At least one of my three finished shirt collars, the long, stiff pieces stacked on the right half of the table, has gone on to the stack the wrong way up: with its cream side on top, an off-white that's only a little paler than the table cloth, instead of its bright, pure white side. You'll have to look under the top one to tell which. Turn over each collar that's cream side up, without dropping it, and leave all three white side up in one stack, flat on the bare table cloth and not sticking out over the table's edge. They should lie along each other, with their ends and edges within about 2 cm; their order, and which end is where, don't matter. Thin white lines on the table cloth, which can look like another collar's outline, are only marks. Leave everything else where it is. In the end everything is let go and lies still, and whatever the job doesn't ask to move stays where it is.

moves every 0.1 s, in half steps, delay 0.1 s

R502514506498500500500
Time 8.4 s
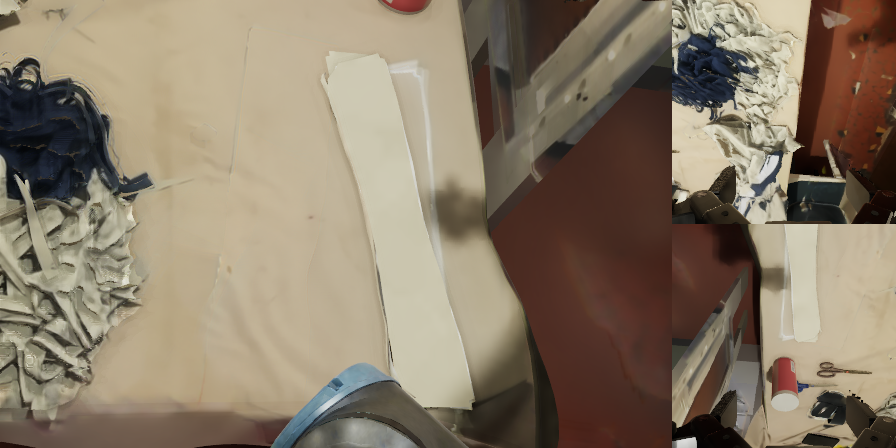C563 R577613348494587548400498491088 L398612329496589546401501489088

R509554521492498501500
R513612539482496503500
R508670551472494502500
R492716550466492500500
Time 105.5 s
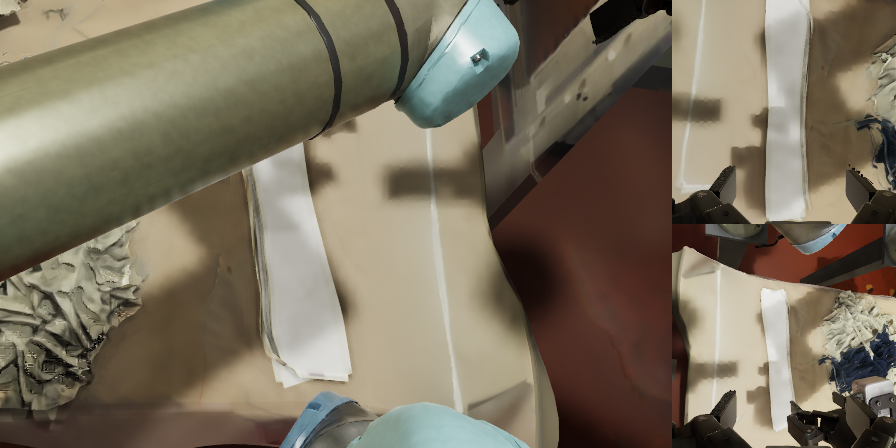C563 R562618344466594496407466490088 L529664362500600500402500479087

hold
hold
hold
hold
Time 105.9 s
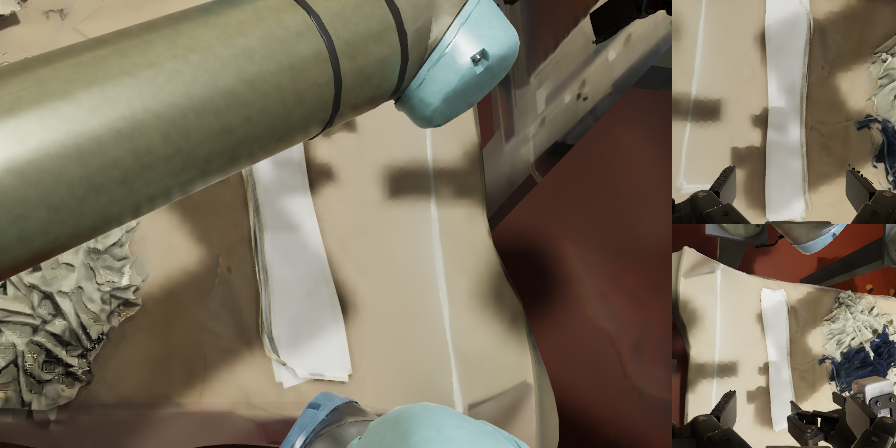C563 R562618344466594496407466490088 L529664362500600500402500479087

done
